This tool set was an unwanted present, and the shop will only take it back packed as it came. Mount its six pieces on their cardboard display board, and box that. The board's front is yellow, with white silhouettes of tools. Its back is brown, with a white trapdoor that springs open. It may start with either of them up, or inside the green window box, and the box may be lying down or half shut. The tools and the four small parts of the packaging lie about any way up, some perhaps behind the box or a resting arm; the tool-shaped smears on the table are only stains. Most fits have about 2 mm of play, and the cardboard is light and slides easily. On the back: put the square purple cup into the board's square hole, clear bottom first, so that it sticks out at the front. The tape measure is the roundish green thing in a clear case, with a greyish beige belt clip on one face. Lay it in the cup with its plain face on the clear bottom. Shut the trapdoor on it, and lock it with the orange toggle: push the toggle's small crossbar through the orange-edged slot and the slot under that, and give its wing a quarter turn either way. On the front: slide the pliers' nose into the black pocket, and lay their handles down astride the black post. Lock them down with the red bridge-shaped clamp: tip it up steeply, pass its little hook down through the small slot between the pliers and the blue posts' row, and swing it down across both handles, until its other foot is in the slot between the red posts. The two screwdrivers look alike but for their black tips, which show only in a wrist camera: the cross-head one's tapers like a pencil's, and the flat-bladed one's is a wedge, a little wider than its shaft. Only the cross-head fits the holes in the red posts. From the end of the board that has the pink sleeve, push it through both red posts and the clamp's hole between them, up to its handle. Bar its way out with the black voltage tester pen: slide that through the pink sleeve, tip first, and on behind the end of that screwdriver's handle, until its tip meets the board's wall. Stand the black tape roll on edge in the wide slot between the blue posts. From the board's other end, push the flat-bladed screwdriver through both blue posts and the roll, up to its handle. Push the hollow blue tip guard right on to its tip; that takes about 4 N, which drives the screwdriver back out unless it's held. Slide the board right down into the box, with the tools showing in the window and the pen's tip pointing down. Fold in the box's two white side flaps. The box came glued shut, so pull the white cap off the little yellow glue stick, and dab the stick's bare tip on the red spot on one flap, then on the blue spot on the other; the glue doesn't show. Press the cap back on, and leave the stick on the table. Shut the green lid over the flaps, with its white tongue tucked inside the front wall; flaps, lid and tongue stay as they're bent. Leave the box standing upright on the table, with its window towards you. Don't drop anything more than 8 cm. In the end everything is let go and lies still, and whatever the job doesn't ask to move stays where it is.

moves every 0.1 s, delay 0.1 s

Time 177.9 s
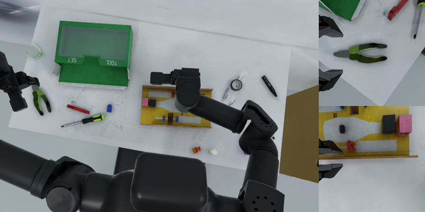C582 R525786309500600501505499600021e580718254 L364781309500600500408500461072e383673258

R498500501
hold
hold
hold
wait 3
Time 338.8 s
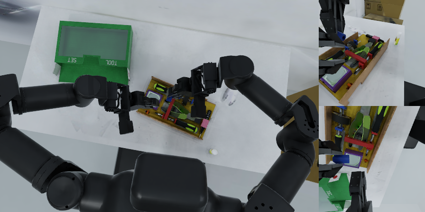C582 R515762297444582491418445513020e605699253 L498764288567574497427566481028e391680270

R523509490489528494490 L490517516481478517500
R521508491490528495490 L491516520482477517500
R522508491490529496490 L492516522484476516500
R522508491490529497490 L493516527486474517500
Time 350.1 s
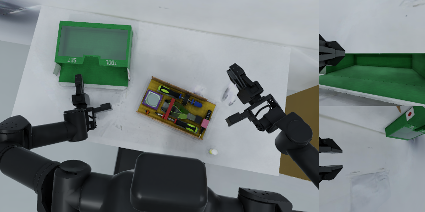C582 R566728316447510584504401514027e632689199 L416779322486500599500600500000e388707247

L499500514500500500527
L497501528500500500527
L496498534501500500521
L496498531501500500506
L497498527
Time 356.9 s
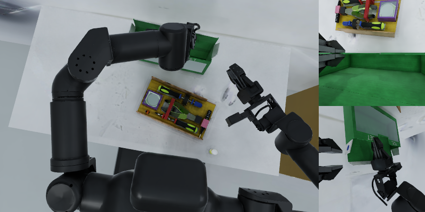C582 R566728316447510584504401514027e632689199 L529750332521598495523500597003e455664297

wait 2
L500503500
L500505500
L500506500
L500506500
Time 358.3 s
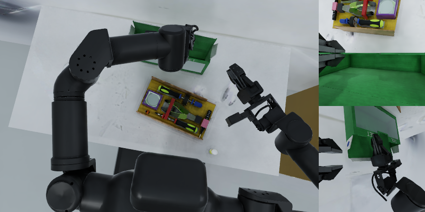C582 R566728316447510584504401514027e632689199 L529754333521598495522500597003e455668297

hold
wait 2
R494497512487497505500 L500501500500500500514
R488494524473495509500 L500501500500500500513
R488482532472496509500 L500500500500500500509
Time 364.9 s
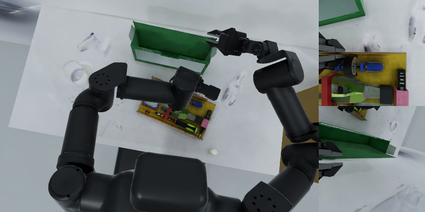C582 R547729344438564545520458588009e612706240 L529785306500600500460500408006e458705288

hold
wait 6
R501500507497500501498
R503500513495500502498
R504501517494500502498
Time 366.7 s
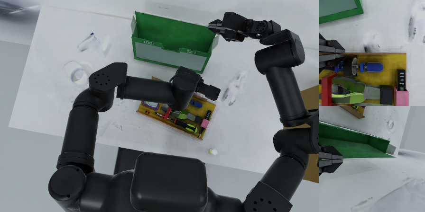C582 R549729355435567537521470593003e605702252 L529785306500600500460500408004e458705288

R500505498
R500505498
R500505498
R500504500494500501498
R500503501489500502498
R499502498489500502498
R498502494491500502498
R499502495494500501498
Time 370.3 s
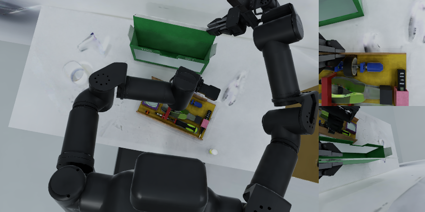C582 R548730352428569503522518596013e593692265 L529785306500600500460500408004e457705288

L494479499514502494498
R508493500 L493473499517503492497
R514487500 L492472500517504492497
R518482501 L491474500517504491497
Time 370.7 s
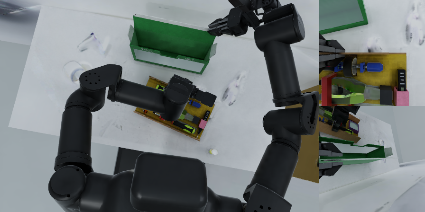C582 R549729351428569503522519596013e594692265 L526778305508598518459519411004e450705288

R518481501 L491475499517504491497
R518488492512500497500 L489477498517504491497
R518495483523500495500 L489478498517504491497
R518501473526499494500 L487480497516504492497
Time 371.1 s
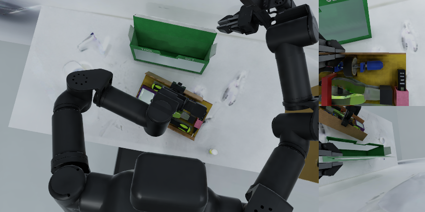C582 R557722350430570512523506597013e601692259 L522768305522589540459545421004e439706287

R516503472526499494500 L486483495515504492497
R515502473525499494500 L485486493516504491497
R515503473524499494500 L484485495516504491497
R514503474525499494500 L484487495515504491497
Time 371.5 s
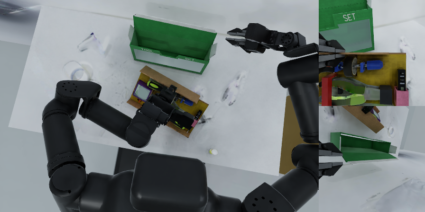C582 R564722341436566539522467592013e618699237 L517761304535574558462567437004e426712280

R513504473525499493500 L484488496515505491497e458513467
R511507473524500493500 L484488496514505490497e455512460
R509508474524500494500 L482488496514503490497
R507509474524499494500 L481486498514503490497
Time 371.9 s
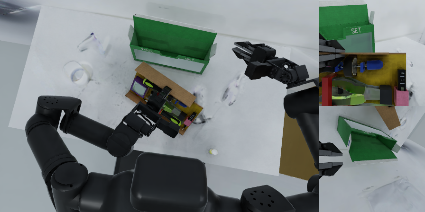C582 R569722332442551564518432571013e627698215 L511756302548555568469584455004e410715267

R506510474524499493500 L483484497515504489497
R505511474523499493500 L483483498515504488497
R504511474523499494500 L483485498515505489497
R504510475523500494500 L482486499515505489498
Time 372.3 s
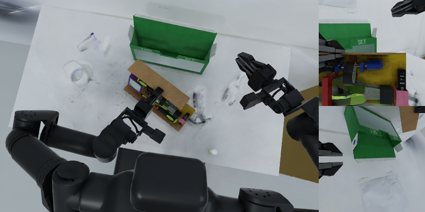C582 R572723323446528579510409539013e632690202 L503752300560532574481595475004e396711256

R504511475523500494500 L482488500515504488497
R502510484512499496500 L483482500514504489498
R500510493 L484475500514504490497
L492462503510502493498
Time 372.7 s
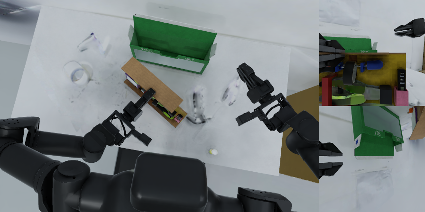C582 R573725316447511584504401515013e633685197 L496747299567508573495600493004e387704249

L499455505505501497498
L504446505504501497498
L504444506504501497498
L504445506504501498498
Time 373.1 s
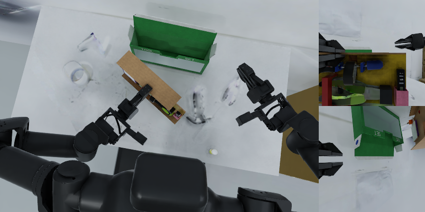C582 R574726316447511584504401515013e633685197 L494733300568504573498600497004e383697247

L504444506504501498498
L504444505504501498498
L504445505504501498498
L504445507504500498498
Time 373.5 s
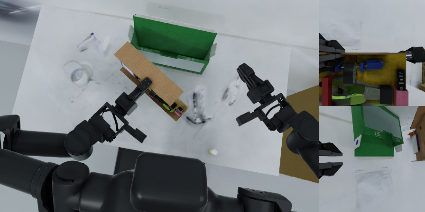C582 R574726316447511584504401515013e633685197 L495716302569504573498600496004e380690247

L505445508504499498498
L510450516505495497498
L514455523505491497497
L519467529504488497498
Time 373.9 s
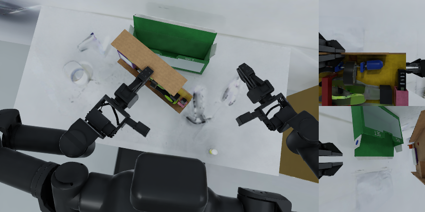C582 R574726316447511584504401515013e633685197 L497701308563505577497600496004e384690253

L522478533504486497498e564538563
L523489536504485498498e572526560
L524488535505485499498
L523488536504484499498
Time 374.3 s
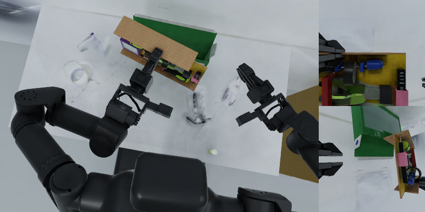C582 R574726316447511584504401515013e633685197 L504697322545504589498600496004e407705273

L523488537505484499498e561521517
L517494535505486498498e545525501
L511503531503488498498
L507512520503493499498
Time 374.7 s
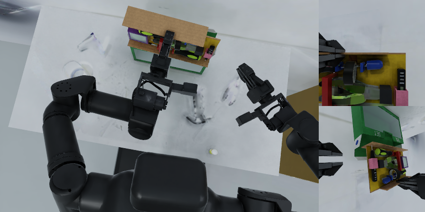C582 R574726316447511584504401515013e633685197 L513699337524503597499600497004e430713280

L504515511504497499498e506516489
L501508504e499512490
hold
L499489501503500499498
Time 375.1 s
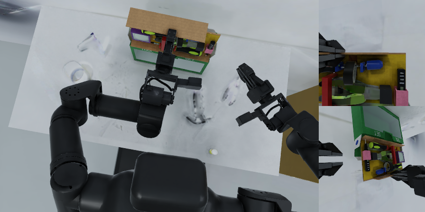C582 R574726316447511584504401515013e633685197 L514705340521503598498600497004e433718278

L500489501503500499498
L500489500503500499498
L500488500503500499497
L500488500504500499498
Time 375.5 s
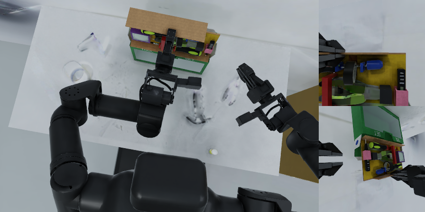C582 R574726316447511584504401515013e633685197 L513706340521504598498600497004e433718278

L501487500504500499498
L501488500504500499498
L500489501503500499498
L500489501503500499498
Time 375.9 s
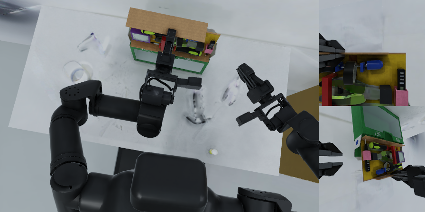C582 R574726316447511584504401515013e633685197 L514705340521503598498600497004e433718278

L500489501503500499497
L500488500504500499497
L500488500504500499498
L500488503503501498498
L500488506503502498498
L500487504503501499498e497507493
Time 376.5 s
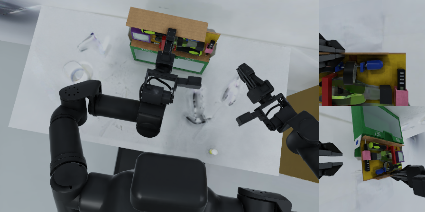C582 R574726316447511584504401515013e633685197 L514706341522504597499600496004e433718278

L500488503503501499497e498512489
L499493504502500498498
L499495503503500498498
L500494502504500499498e500512488
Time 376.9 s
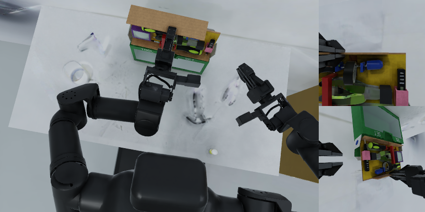C582 R574726316447511584504401515013e633685197 L514706342524503597500600497004e432721274

L500494501e501514486
L498494502503499498498
L499493503504499498498
L499495502504500499498
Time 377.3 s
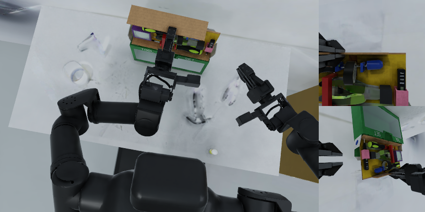C582 R574726316447511584504401515013e633685197 L514707343524503597499600497004e432725270

L499495499504500499498e501511487
L499494499504500499498e502512486
L498494499504499498498
L498495499504499499498
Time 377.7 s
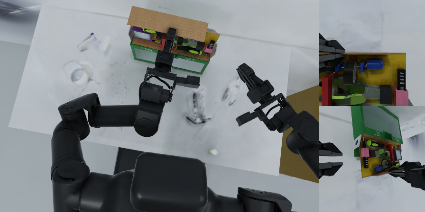C582 R574726316447511584504401515013e633685197 L514709342524501597500600499004e432728266

L499493499504500499498
L499493498504500499498e501506492
L499495498504500499498e501508489
L499493498504499498498
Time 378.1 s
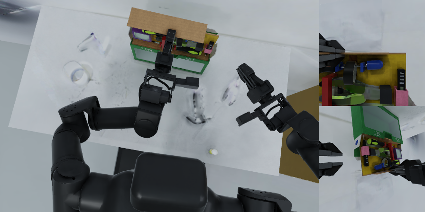C582 R574726316447511584504401515013e633685197 L514711342524500597500600500004e431730264

L499491500504499499498
L500489501504500499498
L499489501504500499497
L499490500503500500497
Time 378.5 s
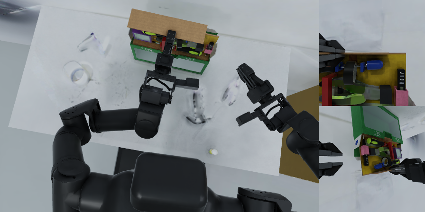C582 R574726316447511584504401515013e633685197 L514712341524499597501600501004e432731262

L499489500503500499498
L500488500503500499498
L500488500503500499498
L500488500504500499498
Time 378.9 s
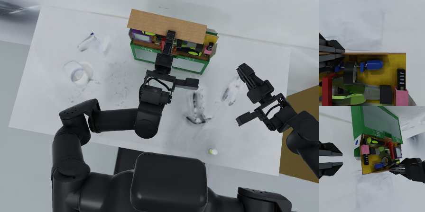C582 R574726316447511584504401515013e633685197 L514712341524500597500600500004e432731262

L500487500504500499498
L500488500503500499497
L500489500503500499498
L500488500504500499498
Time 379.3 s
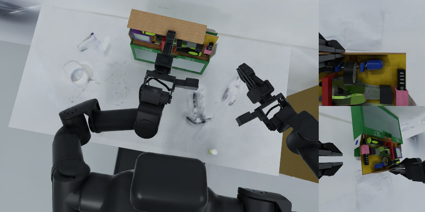C582 R574726316447511584504401515013e633685197 L514712341524500597500600500004e432731262

L500488500504500499498
L500489500503500499498
L500489500503500499498
L500489500503500499498
L500502501503500499498
L500516501503500500498
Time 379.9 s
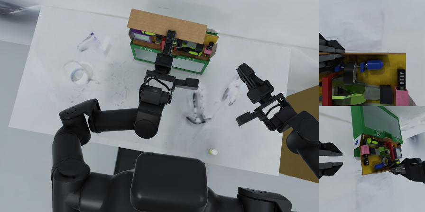C582 R574726316447511584504401515013e633685197 L514712341524499597501600501004e431731261

L500525501
L501525501
L501524501
L500523502
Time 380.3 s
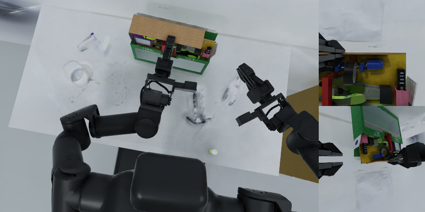C582 R574726316447511584504401515013e633685197 L514725342524499597500600501004e431734257

L500522503
L500521502
L500516502
L500511502
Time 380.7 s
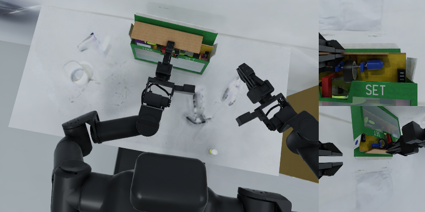C582 R574726316447511584504401515013e633685197 L514738342524499597500600501004e432737252

L501506503503500500498e501500501
L501505503503500500498e501499502
L501503503504500500498
L501502502504500499498
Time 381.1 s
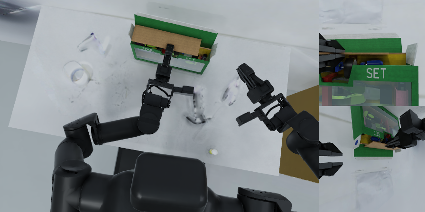C582 R574726316447511584504401515013e633685197 L514745342524499597500600501004e433738250

L501504502
L501504503
L501503503
L501501502e501499504
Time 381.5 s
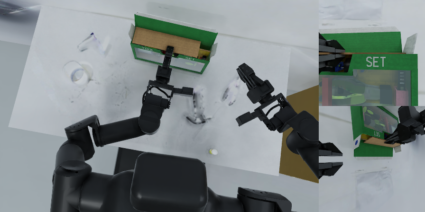C582 R574726316447511584504401515013e633685197 L514750342524499597500600501004e434738249

L500499502e500498505
L502493503503501500498
L502492504503501500498
L502494503503500500498
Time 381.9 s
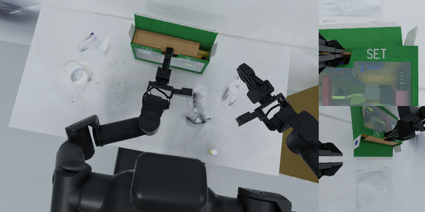C582 R574726316447511584504401515013e633685197 L514754342524499597500600501004e434738249

L501495503503500499498
L501496502503500499498
L501495502503500500497
L501494503
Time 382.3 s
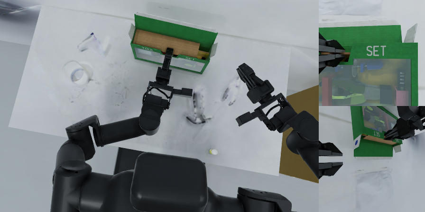C582 R574726316447511584504401515013e633685197 L514755342524499597500600501004e434739249

L501493502
L501493502
L501493502
L501494502
L501493502
L501494502
L501494502
L501494502
L501494502
L501494502
L500495501
L500495501
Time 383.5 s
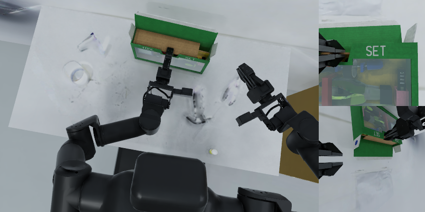C582 R574726316447511584504401515013e633685197 L514755343524498597500600502004e435739249

L500496501
L500496501
L500498501501500500514
L500500501500500500510
L500502501499500500506
L500506500
L500505500
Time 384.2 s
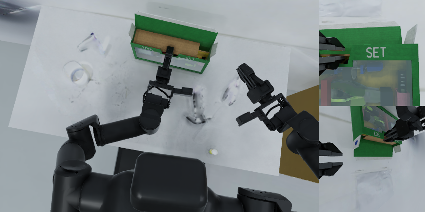C582 R574726316447511584504401515013e633685197 L514754343524497597500600503013e435739249

L500505499
L500505499
L500505499
L500505499
L500505499
L500504499
L500503499
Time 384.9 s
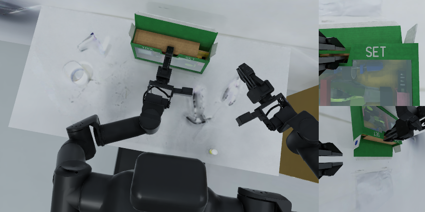C582 R574726316447511584504401515013e633685197 L514754343524497597500600503013e435739249

L500503499
L500502499
L500502499
L500502499
L500502499
L500502499
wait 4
L499500498
L499500495
L499500494
L499500493
